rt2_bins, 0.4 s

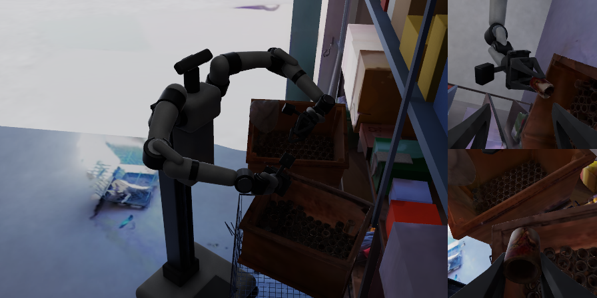R 452 -17 1125, -24 89 -37, 94 12 -32, 30. L 414 125 1205, -1 -99 -14, -42 13 -90, 56. Base. Camera 1075 -1150 2114, -51 65 -56, 79 61 0

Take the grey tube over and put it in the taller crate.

0 116 154 157 177 143 104 203 128 128 128 128 128 128 96 128 128 128
